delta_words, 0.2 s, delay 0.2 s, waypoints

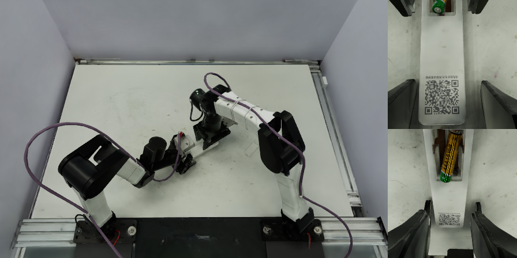R 30 882 462, 0 100 -1, 53 -1 -85, 34. L -20 927 428, 78 41 47, 52 0 -86, 57. Camera 945, 0 86 51, 100 1 0

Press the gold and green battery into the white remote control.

R right 16 down 12 away 8 ccw 1 open 1 L left 6 down 2 away 3 ccw 1 open 1
